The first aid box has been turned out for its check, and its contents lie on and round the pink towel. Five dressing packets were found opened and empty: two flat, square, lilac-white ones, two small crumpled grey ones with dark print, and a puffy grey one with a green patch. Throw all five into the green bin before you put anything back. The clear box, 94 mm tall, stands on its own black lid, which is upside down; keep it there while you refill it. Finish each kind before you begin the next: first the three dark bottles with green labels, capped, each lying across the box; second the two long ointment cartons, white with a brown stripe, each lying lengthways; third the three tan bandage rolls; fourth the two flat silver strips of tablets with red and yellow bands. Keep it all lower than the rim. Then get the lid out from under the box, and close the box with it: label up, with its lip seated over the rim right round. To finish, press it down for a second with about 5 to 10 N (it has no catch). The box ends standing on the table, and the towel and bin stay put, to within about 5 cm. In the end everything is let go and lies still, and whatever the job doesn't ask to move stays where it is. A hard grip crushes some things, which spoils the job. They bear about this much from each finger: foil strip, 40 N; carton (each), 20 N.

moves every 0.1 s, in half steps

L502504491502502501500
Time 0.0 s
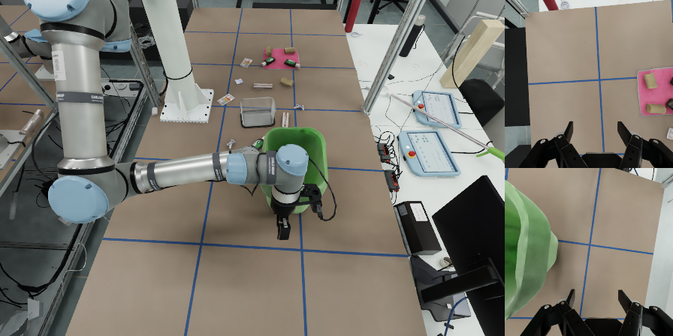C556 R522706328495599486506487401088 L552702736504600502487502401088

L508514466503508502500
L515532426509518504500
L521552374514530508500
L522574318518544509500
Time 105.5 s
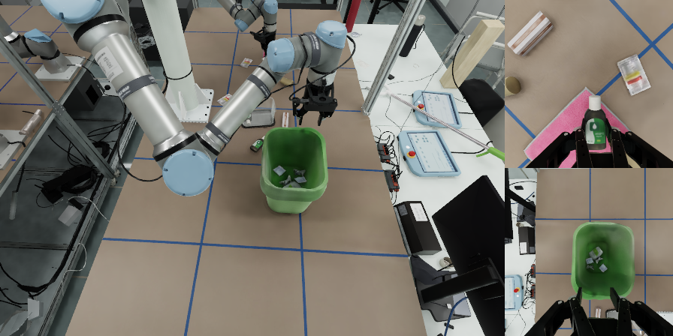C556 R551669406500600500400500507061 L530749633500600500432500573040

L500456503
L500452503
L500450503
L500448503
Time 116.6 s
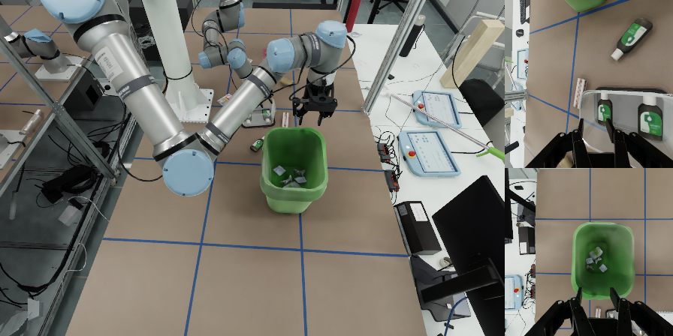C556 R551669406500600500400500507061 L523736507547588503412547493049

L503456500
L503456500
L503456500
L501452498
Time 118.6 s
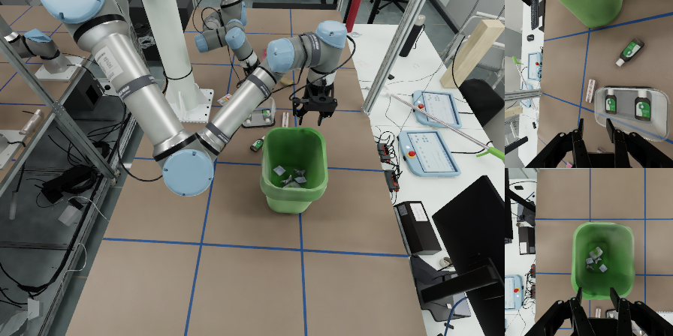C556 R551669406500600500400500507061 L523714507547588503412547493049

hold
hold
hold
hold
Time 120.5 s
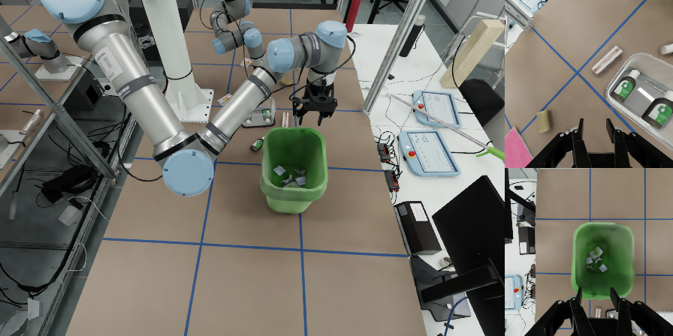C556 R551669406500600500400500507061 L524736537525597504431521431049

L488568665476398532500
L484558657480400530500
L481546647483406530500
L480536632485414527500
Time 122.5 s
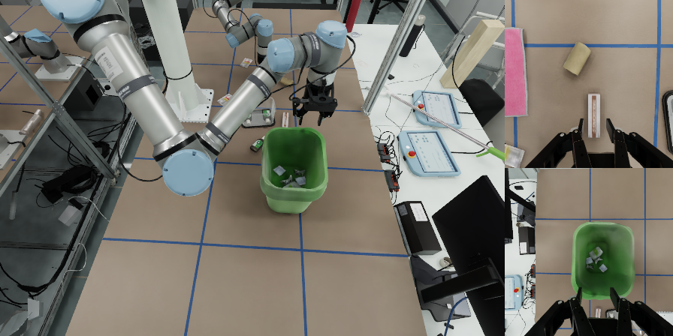C556 R551670406500600500400500507061 L520747571501600500494500400049

R492520544498516503500
R485532574495526504500
R478544601492534504500
R470552622491542506500
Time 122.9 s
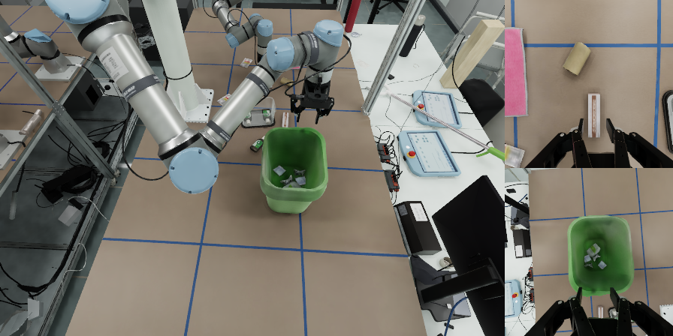C556 R550673414498600498401498517061 L520747571501600500494500400049

R463556634489546504500
R457558640489548504500
R454556637489548504500
R453550627490544503500
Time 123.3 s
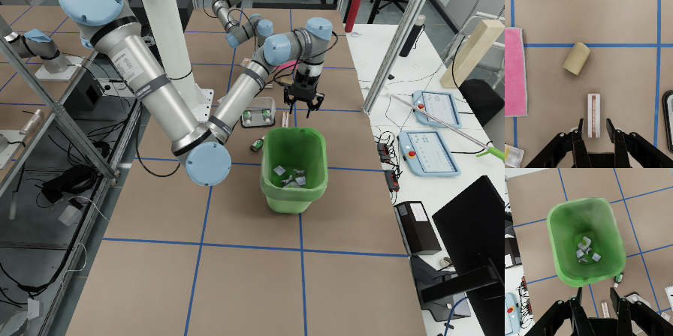C556 R545680430495600494407498536061 L520747571501600500494500400049

R457542610492538501500
R466532584493528500500
R476520557494518501500
R485512534497510500500
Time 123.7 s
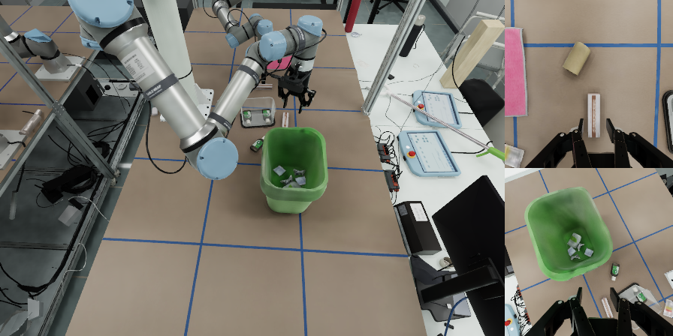C556 R541684440494599492412499548061 L520747571501600500494500400049

R491506518
R496502509
R498500506
R499500504
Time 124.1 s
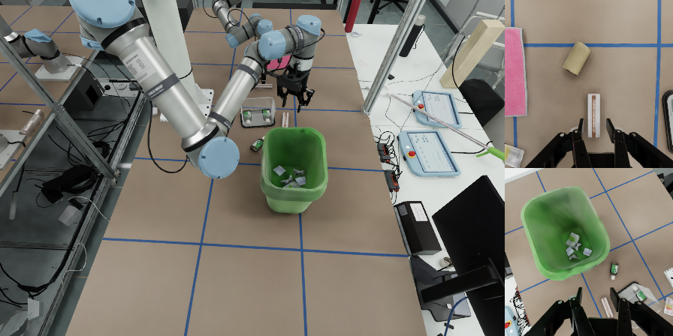C556 R541684442494599492413499549061 L520747571501600500494500400049

hold
hold
R496516505
R488556516498504499500
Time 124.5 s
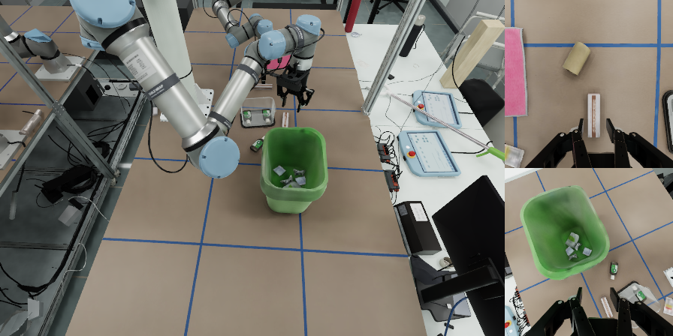C556 R540685442494599492413499549061 L520747571501600500494500400049

R473614533497510500500
R450680550496516499500
R423738565496520499500
R432700555497516500500
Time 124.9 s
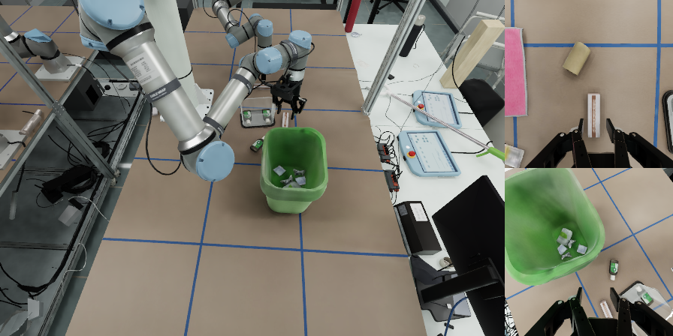C556 R536703448494599490416500554061 L520747570501600500494500400049

R407722558498518499500
R386726557501520498500
R405680544501518498500
R390682541501518498500
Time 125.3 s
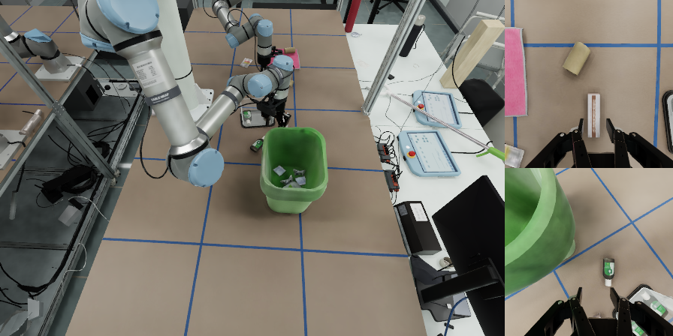C556 R524728455494599491420500560061 L520747570501600500494500400049

R391662534503518500500
R404634526503514500500
R430596518502510501500
R455560507502506501500
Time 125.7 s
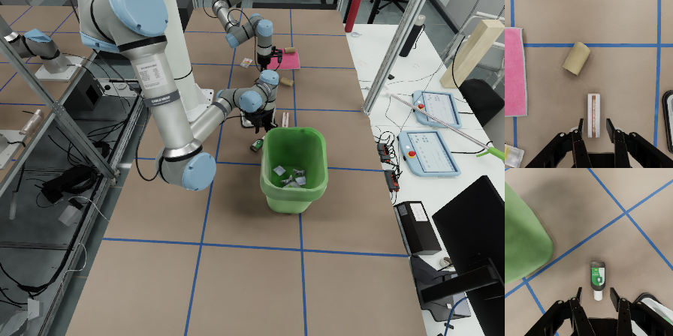C556 R513744459493599492424500564061 L520747570501600500494500400049

R476532502
R488518499
R495510496
R498506496
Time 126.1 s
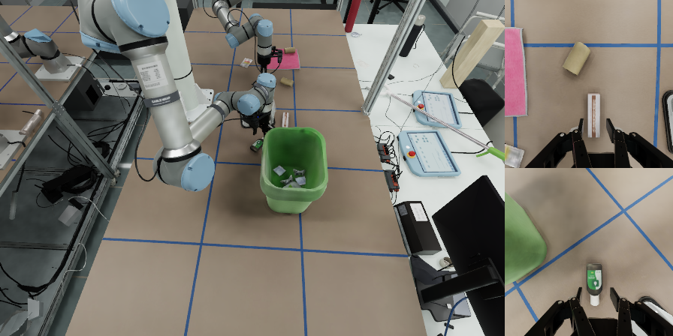C556 R511747460493599493424499565061 L520747570501600500494500400049

R501504496
R501502496
hold
hold
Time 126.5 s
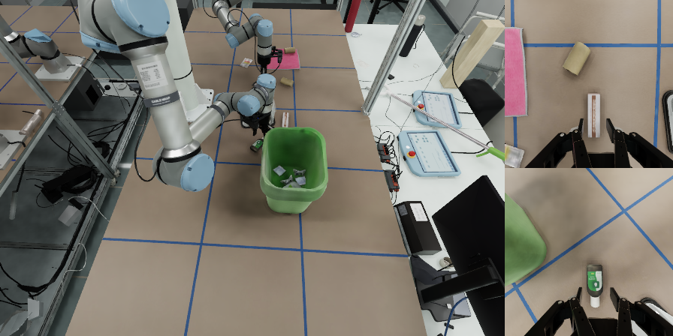C556 R511747459493599493424499565061 L520747571501600500494500400049

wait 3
R500510500
R498522499
R496534499
R496538499
R494542498
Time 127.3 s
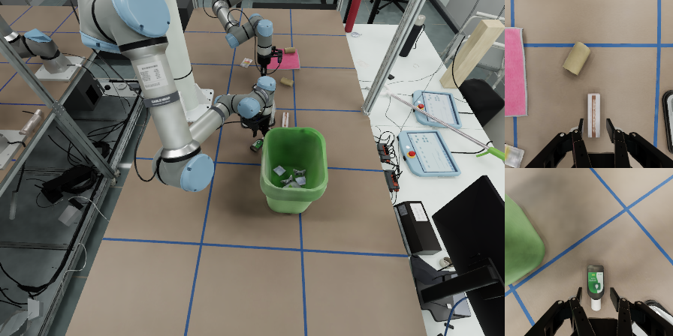C556 R511750459493599493424499565061 L520747571501600500494500400049

R494546498
R494542498
R494538498
R496532499
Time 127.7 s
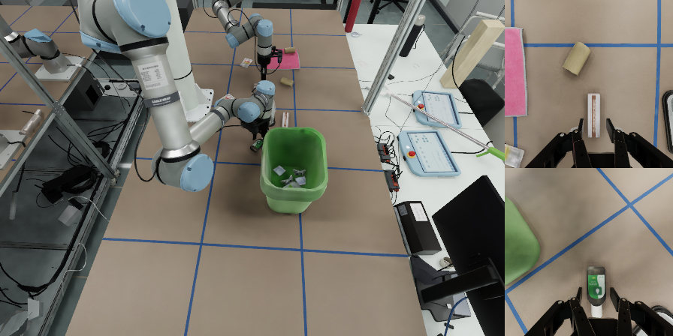C556 R510755458493599493424499565061 L520747571501600500494500400049

R496526499
R497522500
R497516500
R497512500
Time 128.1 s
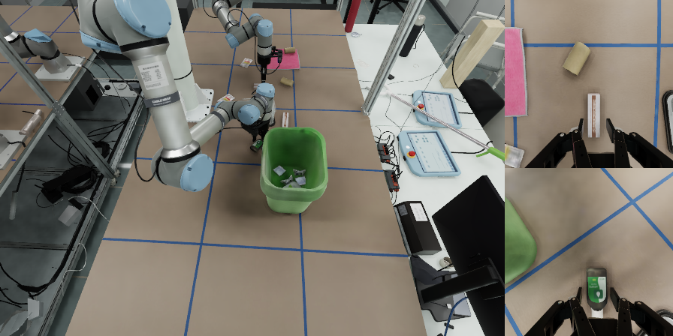C556 R510758458493599493424499565061 L520747571501600500494500400049

R496508502500500500468
R496506502500500500468
R496504502500498500468
R497504500
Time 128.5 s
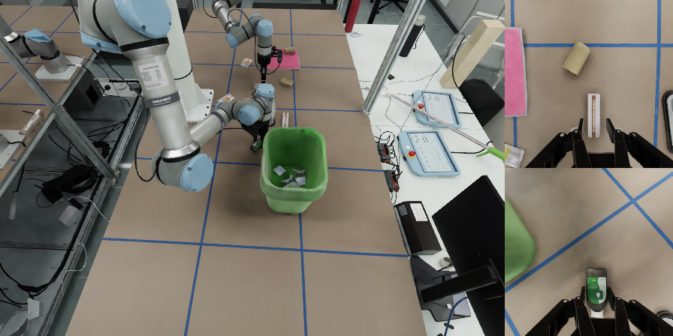C556 R510758458493599493424499565044 L520747571501600500494500400049

R497504500500498500481
R497502500500496500488
R497490500500498500488
R497478500500498500489
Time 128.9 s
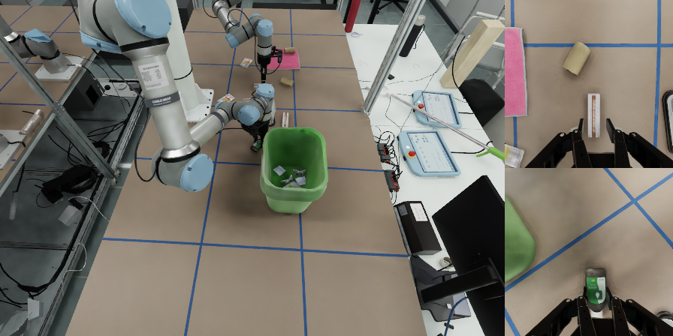C556 R510758458493599493424499564040 L520747570501600500494500400049

R497466500
R499456502
R502450501
R503450500
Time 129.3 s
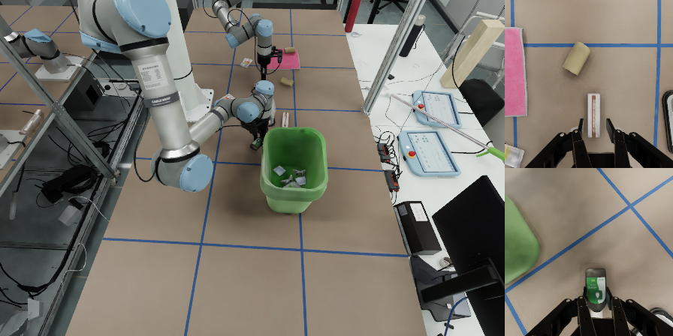C556 R510754458493599493423499564040 L520747570501600500494500400049

R503450500
R501450498
R500448500
R500448500
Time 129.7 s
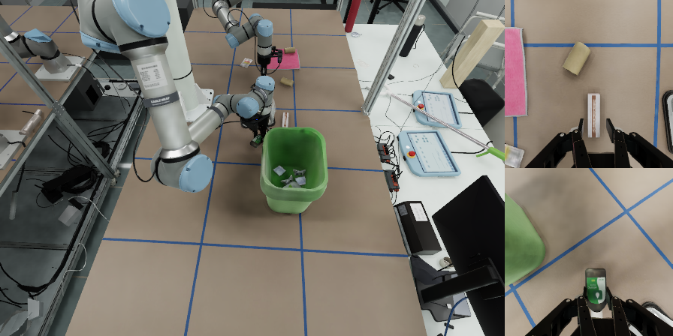C556 R510748458493599493423499564040 L520747570501600500494500400049

R500446500
R500448500
R502448501
R502448501
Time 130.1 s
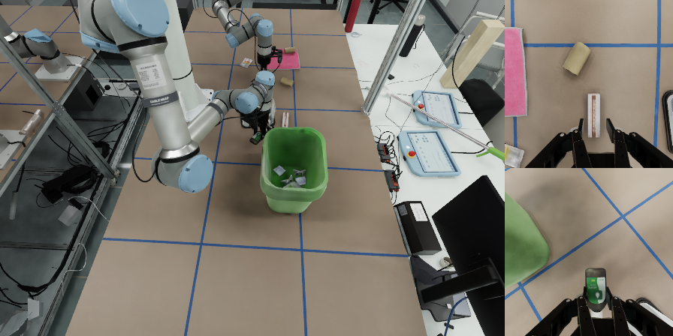C556 R509743458493599492423499564040 L520747571501600500494500400049

R502448501
R502446501
R502446501
R502448501
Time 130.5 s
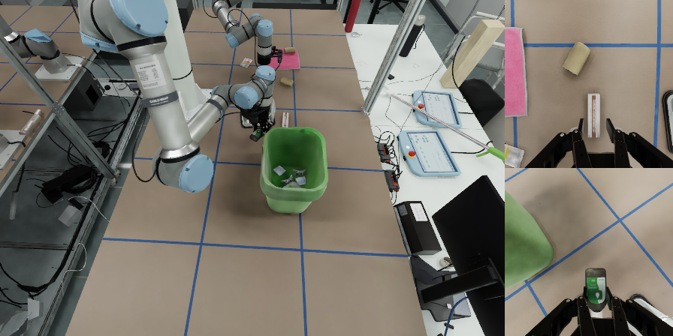C556 R509737458493599492423499564040 L520747571501600500494500400049

R502460501
R502472501
R502482501
R502488501
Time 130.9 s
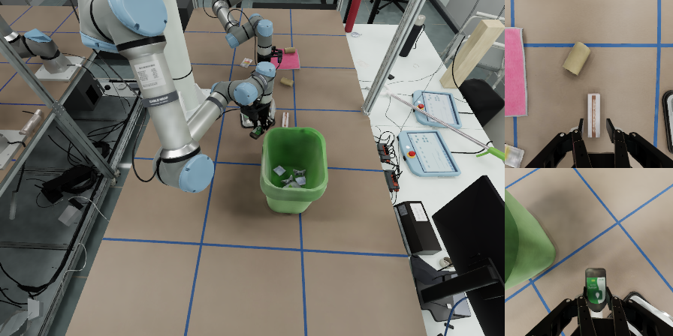C556 R510733458493599493423499564040 L520747571501600500494500400049

R502494501
hold
hold
hold
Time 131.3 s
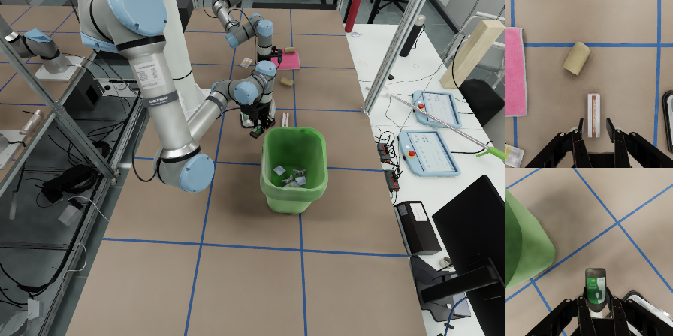C556 R510732458493599493423499564040 L520747571501600500494500400049

hold
R502502511498494499490
R504502538498482499490
R507502578498462499490
R507500622500440500490
R506494661500420500490
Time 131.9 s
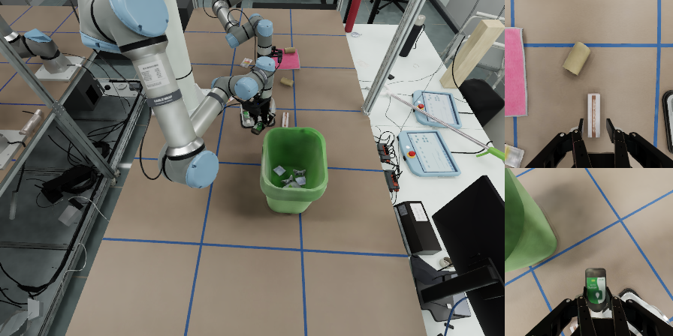C556 R511732466495600492415500553040 L520747571501600500494500400049

R500486692500408500490
R495476705500402500490
R489470703498404499490
R485468683497414500490
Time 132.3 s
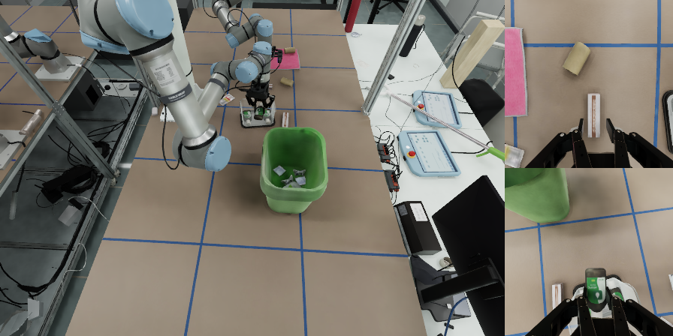C556 R511730490498600491401500517040 L520747571501600500494500400049

R484472643497432500490
R487482595499454502490
R491490556499474502490
R494496528500486500490
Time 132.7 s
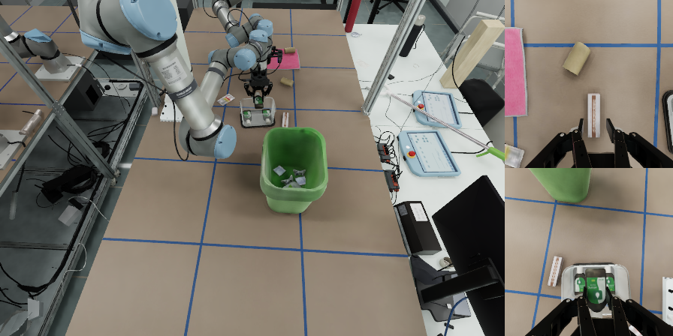C556 R510727503500600490400500495040 L520747571501600500494500400049

R495498514500494500490
R495500506
R498502503
hold
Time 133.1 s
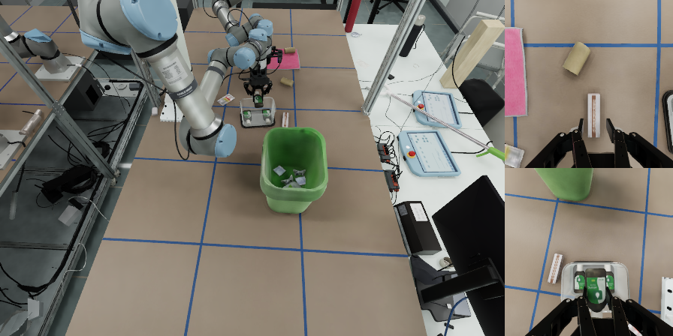C556 R509727504501600490400500493040 L520747571501600500494500400049

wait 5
R500512500
R500524500
R500534500
R498544499
